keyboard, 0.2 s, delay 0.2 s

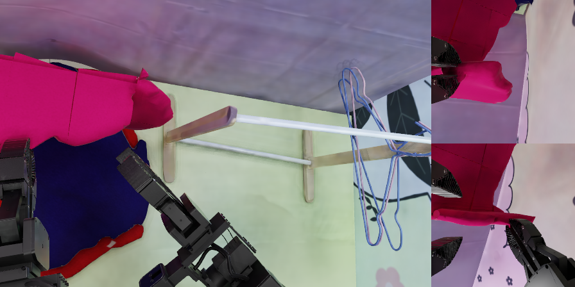R 57 542 87, -74 -21 64, -4 -93 -36, 55. L -82 525 91, -12 34 93, -14 -94 32, 10. Camera 923, 33 92 21, 94 -34 0

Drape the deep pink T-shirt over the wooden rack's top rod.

R> a9 r4 w6 L> x10
